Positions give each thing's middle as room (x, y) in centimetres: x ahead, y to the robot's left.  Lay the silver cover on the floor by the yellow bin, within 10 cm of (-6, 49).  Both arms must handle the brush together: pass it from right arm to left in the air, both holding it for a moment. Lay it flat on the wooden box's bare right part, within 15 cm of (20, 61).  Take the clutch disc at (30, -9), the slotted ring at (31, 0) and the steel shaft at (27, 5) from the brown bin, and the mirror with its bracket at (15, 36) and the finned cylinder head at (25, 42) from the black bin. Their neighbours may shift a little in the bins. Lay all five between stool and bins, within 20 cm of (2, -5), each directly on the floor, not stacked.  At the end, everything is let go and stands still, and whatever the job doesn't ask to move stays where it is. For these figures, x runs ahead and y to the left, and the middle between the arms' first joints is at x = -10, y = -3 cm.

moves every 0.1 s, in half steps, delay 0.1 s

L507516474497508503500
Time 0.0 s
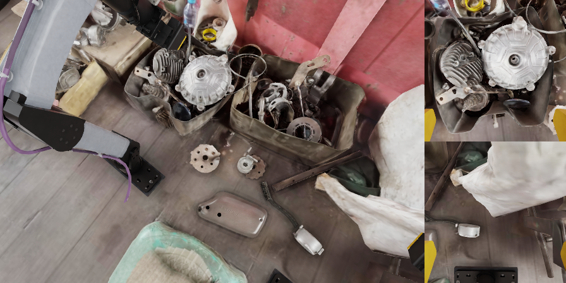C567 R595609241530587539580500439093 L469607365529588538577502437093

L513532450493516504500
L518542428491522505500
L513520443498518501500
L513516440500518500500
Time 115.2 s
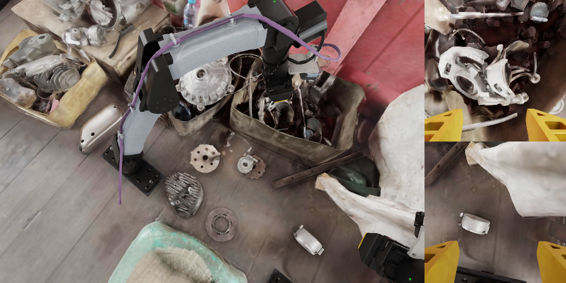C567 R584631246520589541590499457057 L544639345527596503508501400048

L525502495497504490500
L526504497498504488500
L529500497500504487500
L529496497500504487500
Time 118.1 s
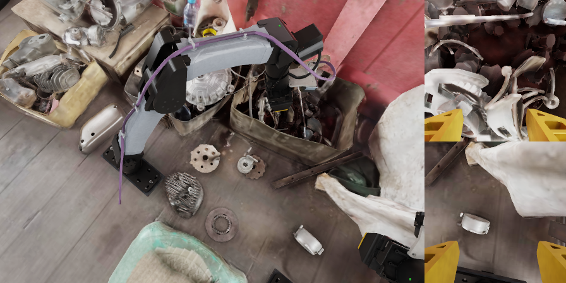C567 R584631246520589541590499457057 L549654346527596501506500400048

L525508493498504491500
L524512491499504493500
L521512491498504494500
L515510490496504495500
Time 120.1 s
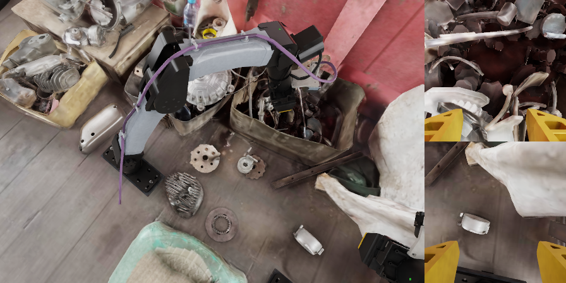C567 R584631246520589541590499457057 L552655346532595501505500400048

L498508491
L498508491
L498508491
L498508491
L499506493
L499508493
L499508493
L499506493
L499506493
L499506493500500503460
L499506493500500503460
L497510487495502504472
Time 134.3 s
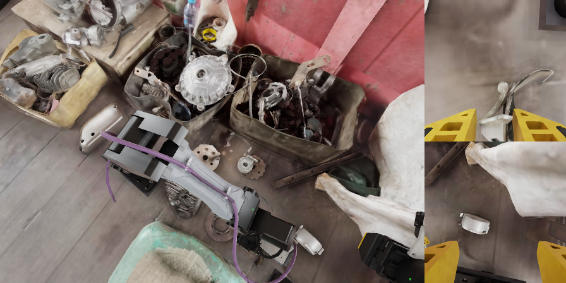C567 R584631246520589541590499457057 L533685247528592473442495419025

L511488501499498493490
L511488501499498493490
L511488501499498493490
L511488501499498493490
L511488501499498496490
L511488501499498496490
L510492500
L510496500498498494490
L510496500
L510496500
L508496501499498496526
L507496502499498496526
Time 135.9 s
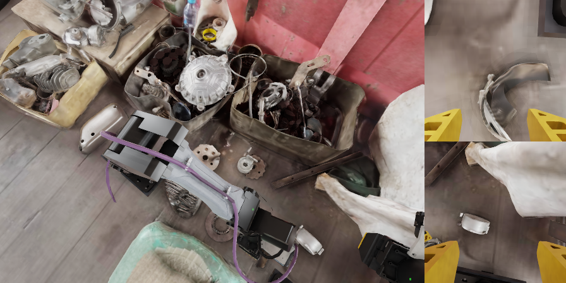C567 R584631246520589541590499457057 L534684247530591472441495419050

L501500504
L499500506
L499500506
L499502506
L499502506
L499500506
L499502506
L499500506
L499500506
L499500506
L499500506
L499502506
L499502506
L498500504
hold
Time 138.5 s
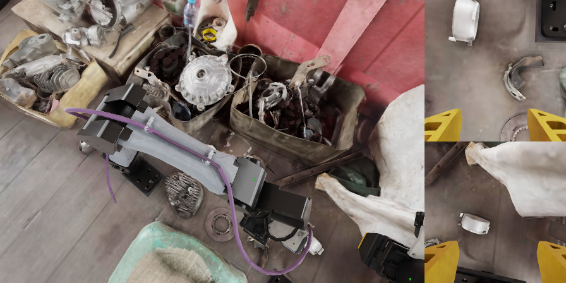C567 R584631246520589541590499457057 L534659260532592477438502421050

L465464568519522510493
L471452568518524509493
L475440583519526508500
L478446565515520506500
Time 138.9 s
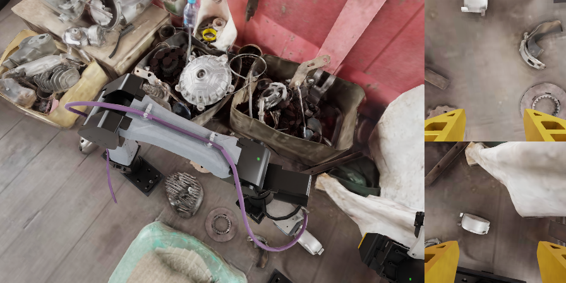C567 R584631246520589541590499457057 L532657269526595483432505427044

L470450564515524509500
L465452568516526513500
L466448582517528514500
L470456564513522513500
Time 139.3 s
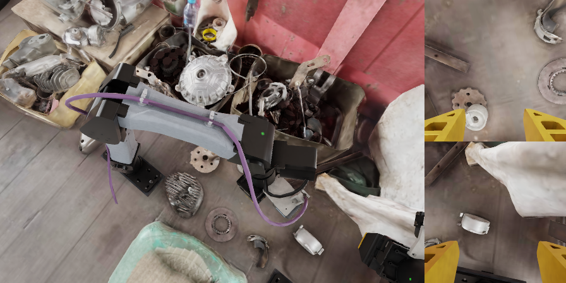C567 R584631246520589541590499457057 L532651282523597488425510434044

L467464564510526515494
L462468564511530520494
L467464579512532521500
L469476559509526521500
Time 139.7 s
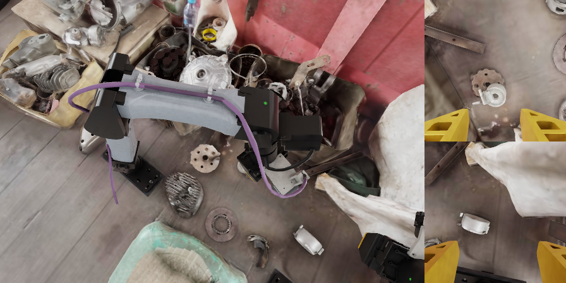C567 R584631246520589541590499457057 L532645292521597491420512441038

L470492558507530525500
L468502562506534529500
L475496577506536529500
L479494587506538526495
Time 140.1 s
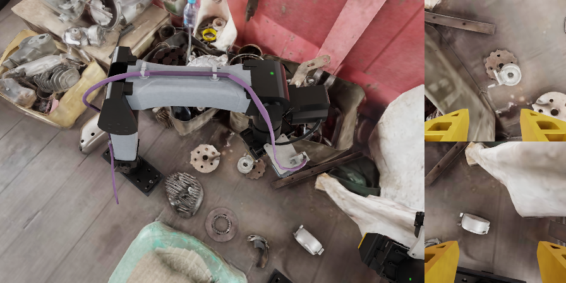C567 R584631246520589541590499457057 L532641303517598494413512451038

L479494582503542523495
L480498573502544524500
L482502572502544519500
L484506572503546513500
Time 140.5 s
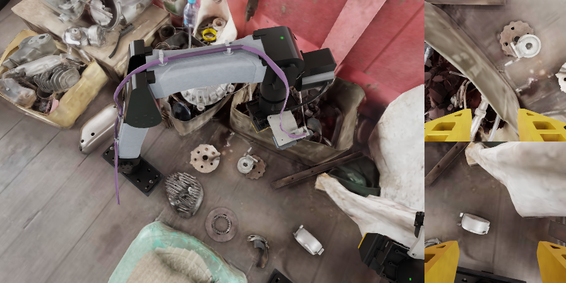C567 R584631246520589541590499457057 L536639321514599496406512468034

L484508565503542510500
L490510563502542509500
L494514556502538509500
L492520548500536510500
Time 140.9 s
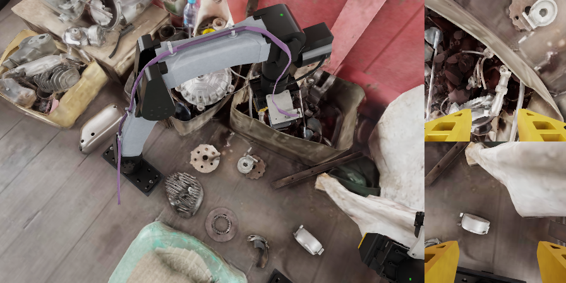C567 R584631246520589541590499457057 L538639333516599499402516485034

L488520536499530511500
L484528518496522514500
L481532505494516518500
L480536498492512519500
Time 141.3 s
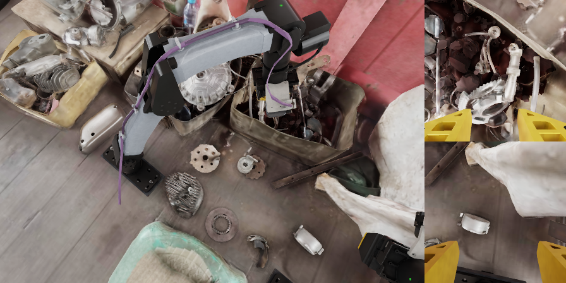C567 R584631246520589541590499457057 L539640339517599500402517495034

L482536497491508520500
L481526495491506518500
L479522494491504518500
L474524490491502518500
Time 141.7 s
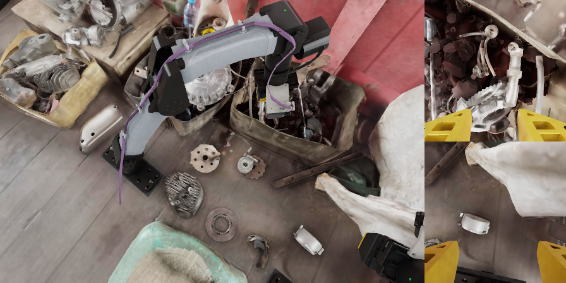C567 R584631246520589541590499457057 L540644340514599499401514498034

L474526490490502519500
L474528490490502519500
L473530489490502519500
L473526489490500519500
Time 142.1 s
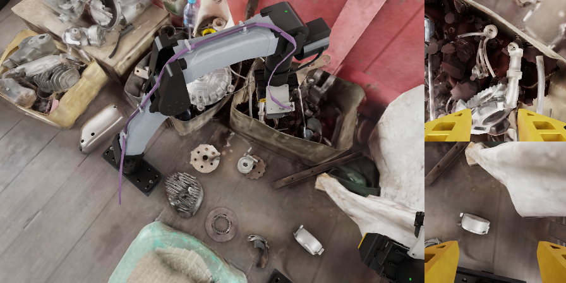C567 R584631246520589541590499457057 L540645340513599498401513499034

L473522489491500518500
L473522489491500518500
L473522489491500518500
L473522489491500518500
L473522489491500518500
L474520490491500518500
L477514491493500514500
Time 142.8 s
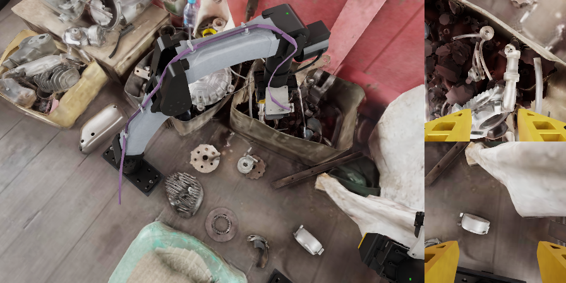C567 R584631246520589541590499457057 L539647340510599497400510499034

L484504493494500508500
L488496495
L491496495
L491496495
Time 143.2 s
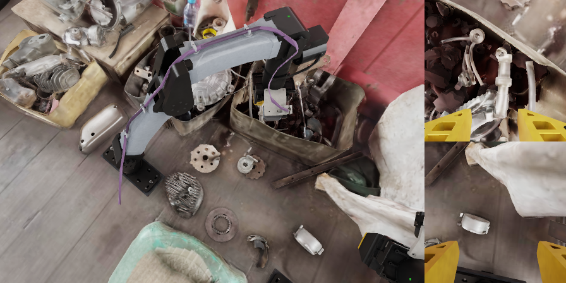C567 R584631246520589541590499457057 L538649340506600496400506498034

L492496494
L492496494
L492496494
L492496494
L492496494
L494496492
L495496494
L495496494
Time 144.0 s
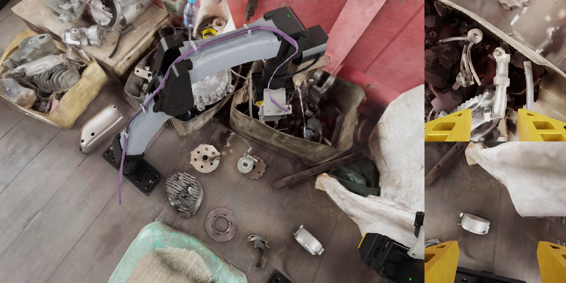C567 R584631246520589541590499457057 L537649340505600495400505498034

L495496494
L495496494
L495496494
L495496494
L496496495
L498496494
L499496496
L502496496
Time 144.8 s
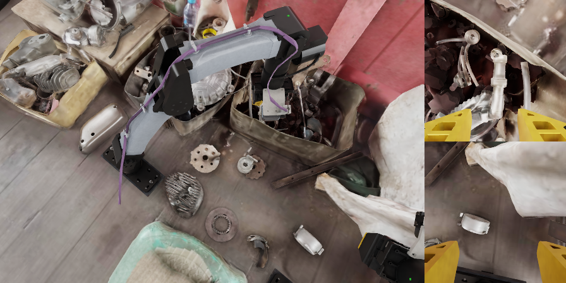C567 R584631246520589541590499457057 L537649340504600495400504498034

L502496496
L502496496
L502496496
L502496496
L502496496
L502496496
L502496496
L499514496498502504500
L498534494496502508500
L496552495495502509500
L498566494495502509500
L506556498497502505500
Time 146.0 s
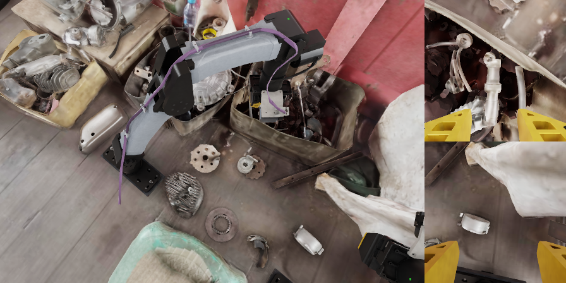C567 R584631246520589541590499457057 L534653338498600492400498499034

L518546503
L522538505502502493500
L521538503502502493500
L521528503504502492500
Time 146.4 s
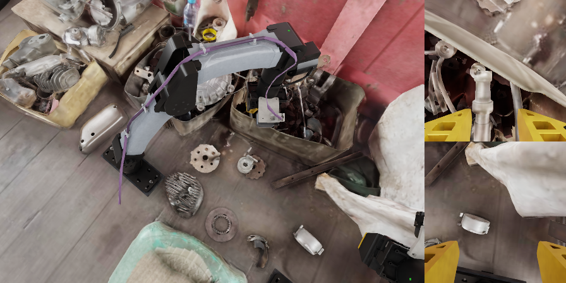C567 R584631246520589541590499457057 L533660338495599491400495499034

L522522505502502490500
L521520503502500490500
L518520503502500493500
L513520503503500495500
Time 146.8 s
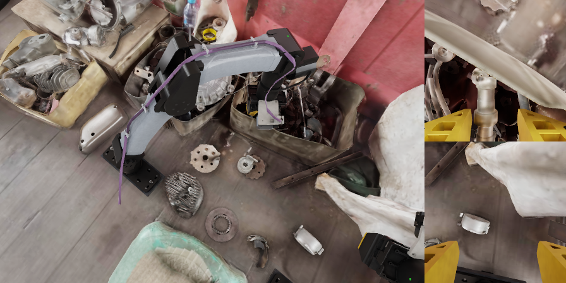C567 R584631246520589541590499457057 L534662338497600491400497500034

L513520503
L510520502
L507518505
L502516506
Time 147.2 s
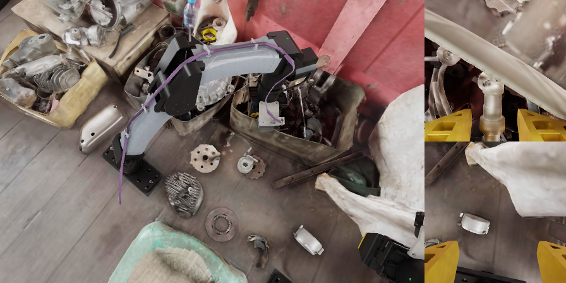C567 R584631246520589541590499457057 L536664338499599490400499499033

L499512506
L499510506
L499510506
L499510506
L499510506
L499510506
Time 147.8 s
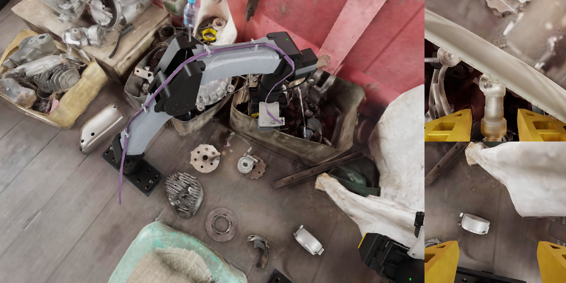C567 R584631246520589541590499457057 L536664338499599490400499500033

L499510506
L497508505
L497506505
L497506505
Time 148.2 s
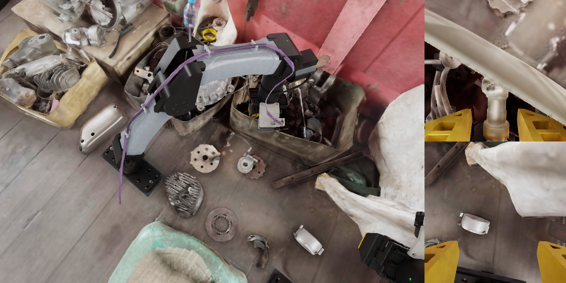C567 R584631246520589541590499457057 L536664338500600490400500500033

L497506505
L497506505
L497506505
L497506505
L495506507
L495506507
L495504507
L495504507504500502467
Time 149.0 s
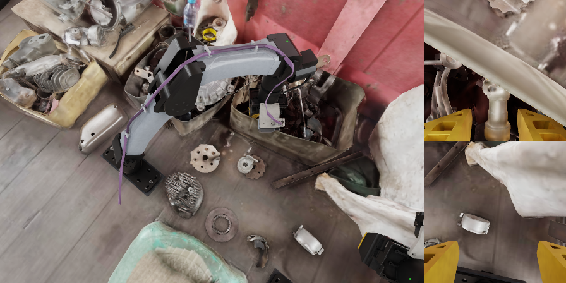C567 R584631246520589541590499457057 L537665338500600490400500500033

L495504507503500503467
L499502506503500500482
L499500506503500500482
L499500506503500500482
L499500506
L499500506
L499500506
L499500506
L499500506
L499500506
L499500506
L499500506
L499500506
L499500506
L498500504
L498502504
L498500504
L497466503
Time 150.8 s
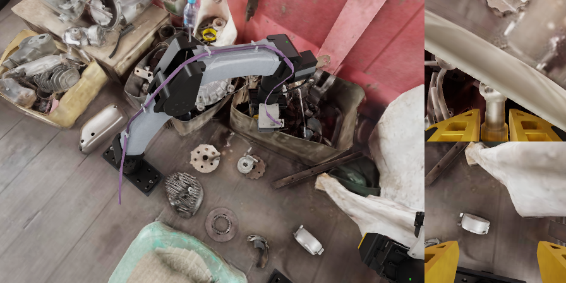C567 R584631246520589541590499457057 L536665338500600491400500500020

L496432501
L496398501503500495490
L497378490501498489490
L486386457490490488490
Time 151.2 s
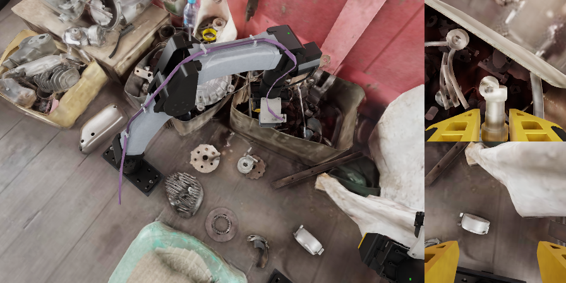C567 R584631246520589541590499457057 L537656341502600497400502500020

L477386428483482486490
L476402401477470488490
L476416380471462490490
L484440386469470494490
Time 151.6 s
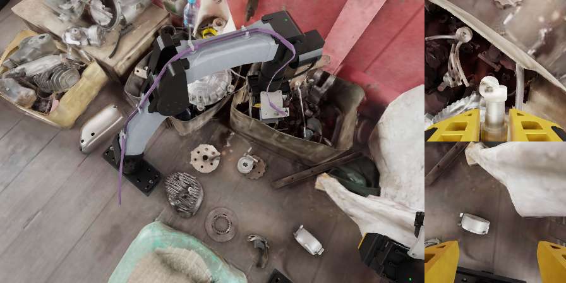C567 R584631246520589541590499457057 L533648336503600497401503489020

L486460382466466497490
L486466382465462495490
L488462394470464491490
L503452387471464480490
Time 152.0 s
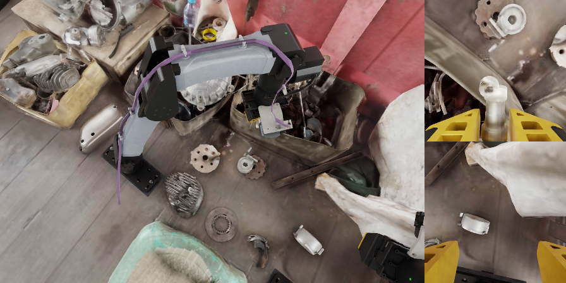C567 R584631246520589541590499457057 L528649324496599489404493474020

L511452385471460474490
L512456392471462474490
L520464385473462473490
L526472383472460472490
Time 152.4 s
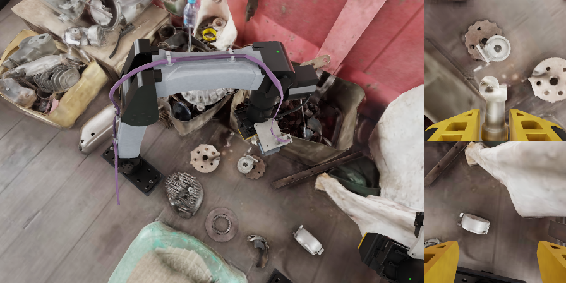C567 R584631246520589541590499457057 L525649313500599486408494461020

L524478382473462473490
L532482381472462472490
L537486384473464470490
L539492383473464470490
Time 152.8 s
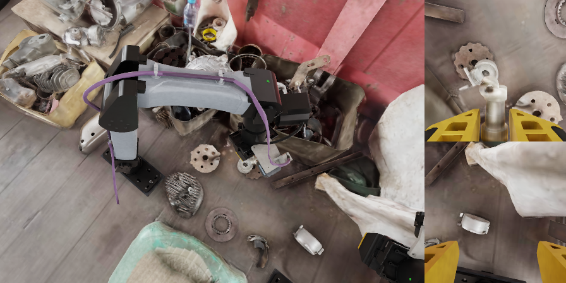C567 R584631246520589541590499457057 L524655299506599484417496445020

L539480406474472472490
L543480408477474472490
L546482408477474472490
L542492396477472472490
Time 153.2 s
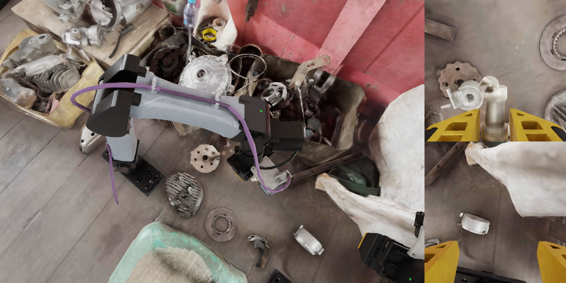C567 R584631246520589541590499457057 L524662289511598483424497435020

L536482411480480475490
L540486416481478474490
L546490418480476472490
L543506408481476474490
